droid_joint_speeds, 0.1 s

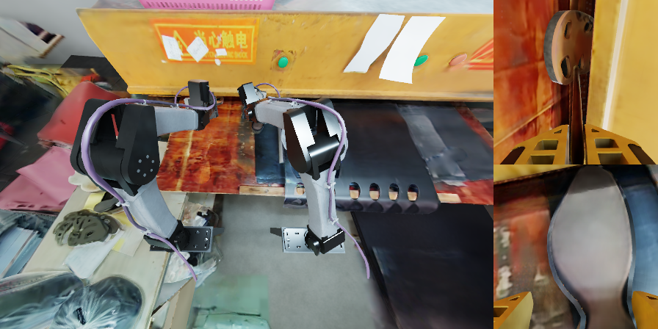R joints 25 136 100 -17 25 31, 550 -44 172, 67 -14 -73, -23 -97 -2, 69. L joints -9 118 71 16 -10 -97, 556 163 243, 86 2 -50, 50 3 86, 7. Camera 48 0 704, 40 0 -92, 1 -100 0

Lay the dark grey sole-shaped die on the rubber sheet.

[-0.04, 0.00, 0.23, -0.47, -0.15, 0.10, 0.10, 0.00, 0.00, 0.00, 0.00, 0.00, 0.00, 1.00]
